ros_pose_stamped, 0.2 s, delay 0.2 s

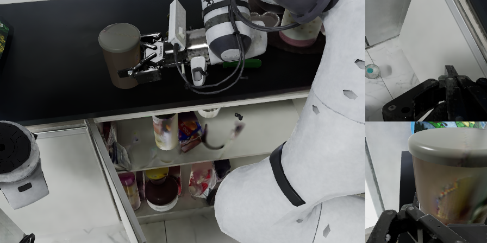R 545 -56 480, 31 93 -21, 95 -32 0, 80. L 378 216 410, 52 20 -83, 74 -59 32, 0. Camera -122 -2 1096, 57 -18 -80, -31 -95 -1
right_pose: {position: {x: 0.5449, y: -0.0563, z: 0.4796}, orientation: {x: -0.631, y: -0.454, z: -0.510, w: 0.368}}
right_gripper: {position: 0.0805}
left_pose: {position: {x: 0.3777, y: 0.2158, z: 0.4098}, orientation: {x: 0.845, y: 0.449, z: 0.288, w: 0.036}}
left_gripper: {position: 0.0001}

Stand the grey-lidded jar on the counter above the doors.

right_pose: {position: {x: 0.5480, y: -0.0592, z: 0.4553}, orientation: {x: -0.631, y: -0.455, z: -0.510, w: 0.368}}
right_gripper: {position: 0.0402}
left_pose: {position: {x: 0.3775, y: 0.2158, z: 0.4099}, orientation: {x: 0.845, y: 0.449, z: 0.288, w: 0.035}}
left_gripper: {position: 0.0002}
